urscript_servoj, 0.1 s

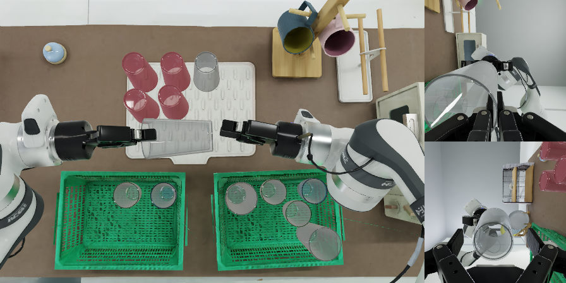R joints -18 3 32 -126 105 110 -41, 543 -44 301, 18 98 0, 0 0 -100, 87. L joints -27 -4 15 -126 -92 103 31, 524 96 340, 8 -99 -7, 0 -7 100, 7. Camera 453 -16 879, 11 -2 -99, -1 -100 2
servoj([-0.3147, 0.0464, 0.5603, -2.1994, 1.8358, 1.9185, -0.7232]) # right
rq_move(1) # right
servoj([-0.4754, -0.0742, 0.2572, -2.1958, -1.6134, 1.8040, 0.5496]) # left
rq_move(235) # left

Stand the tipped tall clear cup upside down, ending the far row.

servoj([-0.3116, 0.0246, 0.5664, -2.2187, 1.8627, 1.9327, -0.7284]) # right
rq_move(0) # right
rq_move(254) # left
